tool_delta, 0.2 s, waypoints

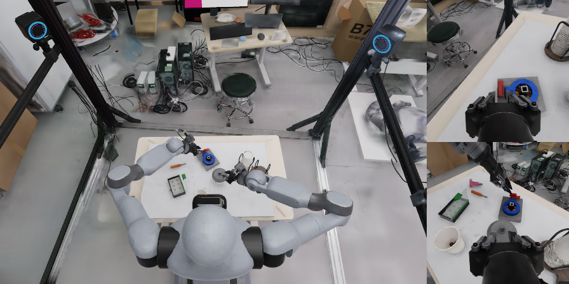R 57 1306 613, -47 74 48, 71 -1 71, 28. L -81 1378 816, 45 80 39, 56 9 -82, 25. Camera 1459, 0 84 54, 100 0 0

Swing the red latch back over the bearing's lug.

R500500500500500500499 L497501523499499501499
